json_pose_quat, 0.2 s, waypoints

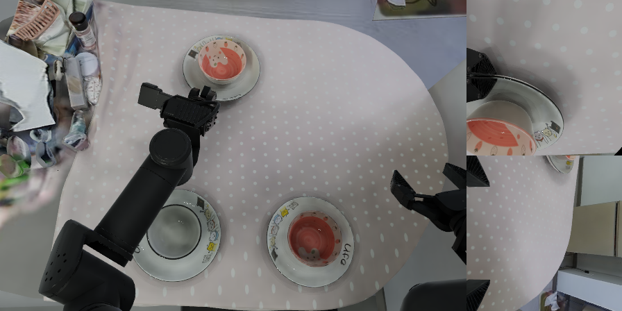R 372 -219 194, 81 12 -58, 16 -99 2, 108. L 591 215 36, 60 -19 -78, 75 -23 63, 4. Camera 132 217 878, 34 -7 -94, 1 -100 8
{"right": {"position": [0.372, -0.219, 0.194], "rotation": [0.028, -0.885, -0.079, -0.459], "gripper": 0.108}, "left": {"position": [0.591, 0.215, 0.036], "rotation": [0.269, 0.758, 0.561, 0.196], "gripper": 0.004}}

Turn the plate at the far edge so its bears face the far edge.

{"left": {"position": [0.629, 0.240, 0.038], "rotation": [0.285, 0.797, 0.502, 0.180], "gripper": 0.000}}
